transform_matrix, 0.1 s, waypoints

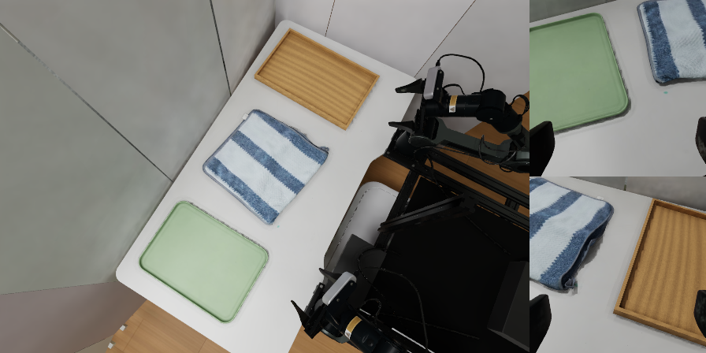R 109 -292 260, 82 15 -55, 26 -96 12, 100. L 96 279 257, 77 -15 -62, -25 -97 -7, 100. Camera 221 282 1088, 14 -23 -96, -87 -50 0
right matrix: 0.506 0.263 0.821 0.109 0.246 -0.957 0.155 -0.292 0.827 0.124 -0.549 0.260; gripper: 0.100
left matrix: 0.586 -0.252 0.770 0.096 -0.212 -0.965 -0.154 0.279 0.782 -0.073 -0.619 0.257; gripper: 0.100

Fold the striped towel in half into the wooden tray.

right matrix: 0.506 0.263 0.821 0.118 0.246 -0.957 0.155 -0.291 0.827 0.124 -0.549 0.263; gripper: 0.095
